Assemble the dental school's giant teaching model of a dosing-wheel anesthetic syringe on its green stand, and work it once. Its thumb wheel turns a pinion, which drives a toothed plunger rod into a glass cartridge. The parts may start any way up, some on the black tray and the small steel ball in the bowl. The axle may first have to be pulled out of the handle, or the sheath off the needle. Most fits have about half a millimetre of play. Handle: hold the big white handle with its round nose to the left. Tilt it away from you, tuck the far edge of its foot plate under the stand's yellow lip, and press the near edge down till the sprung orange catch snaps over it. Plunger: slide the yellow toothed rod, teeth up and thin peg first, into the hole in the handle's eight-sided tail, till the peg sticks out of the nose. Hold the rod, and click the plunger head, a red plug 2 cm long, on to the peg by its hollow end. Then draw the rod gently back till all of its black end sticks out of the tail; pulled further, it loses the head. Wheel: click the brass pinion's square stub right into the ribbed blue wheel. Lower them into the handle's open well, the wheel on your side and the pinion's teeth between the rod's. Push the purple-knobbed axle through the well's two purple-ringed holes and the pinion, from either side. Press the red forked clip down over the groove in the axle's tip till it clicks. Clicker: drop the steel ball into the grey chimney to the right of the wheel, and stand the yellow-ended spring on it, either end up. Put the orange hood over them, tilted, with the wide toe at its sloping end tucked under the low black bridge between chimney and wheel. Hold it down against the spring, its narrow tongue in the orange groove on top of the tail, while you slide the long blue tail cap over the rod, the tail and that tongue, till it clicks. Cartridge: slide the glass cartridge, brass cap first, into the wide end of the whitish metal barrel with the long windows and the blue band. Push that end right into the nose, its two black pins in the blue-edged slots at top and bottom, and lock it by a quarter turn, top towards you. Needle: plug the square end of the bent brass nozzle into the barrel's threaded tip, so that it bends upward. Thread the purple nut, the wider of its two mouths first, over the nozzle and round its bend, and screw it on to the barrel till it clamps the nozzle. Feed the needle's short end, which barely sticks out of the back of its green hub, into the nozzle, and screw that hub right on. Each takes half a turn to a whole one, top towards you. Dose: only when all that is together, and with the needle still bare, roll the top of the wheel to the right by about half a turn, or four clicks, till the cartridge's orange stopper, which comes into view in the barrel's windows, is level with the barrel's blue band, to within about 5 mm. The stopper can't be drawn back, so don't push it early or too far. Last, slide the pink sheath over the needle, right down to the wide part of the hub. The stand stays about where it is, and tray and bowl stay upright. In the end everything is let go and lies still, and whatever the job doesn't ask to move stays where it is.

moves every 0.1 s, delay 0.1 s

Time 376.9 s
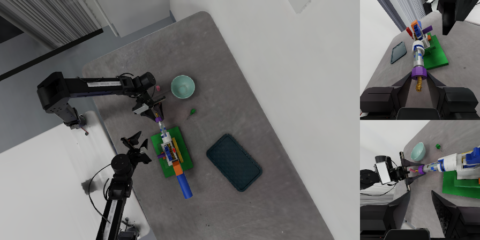C584 R459700256525558577540567437050 L477712273553544428418549470033

L503497500509500480490
L502497500509500479490
L503498500509500479490
L502497500509500480490
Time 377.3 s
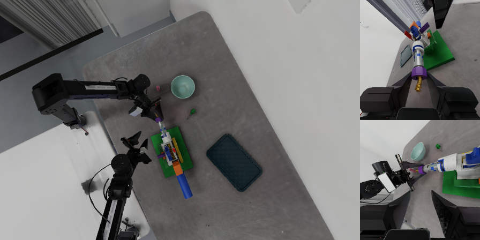C584 R459700256525558577540567437050 L478712274563537432433570476033

L502497500508500480490
L502497500508500480490
L502497500508500479490
L501497500508500479490
